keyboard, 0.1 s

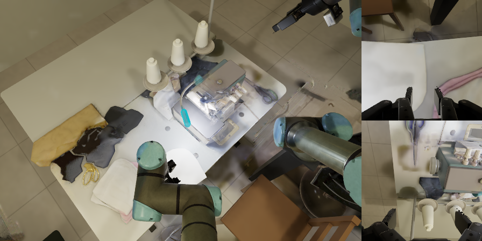R 347 555 642, -33 88 34, -70 1 -72, 88. L -78 873 173, -1 100 0, -80 0 -61, 36. Camera 975, 0 90 43, 100 0 0

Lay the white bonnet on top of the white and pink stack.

L> a1 f10 s1
